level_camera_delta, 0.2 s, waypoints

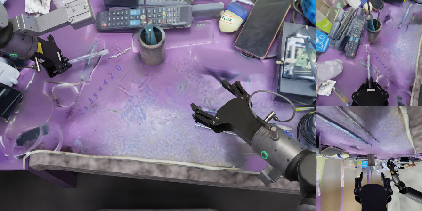R 111 717 243, -53 50 69, -80 0 -60, 69. L -197 811 355, 32 94 14, 30 4 -95, 6. Camera 851, 1 95 30, 100 -1 0

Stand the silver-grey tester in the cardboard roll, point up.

R500500500500500500501 L506485499506506501494
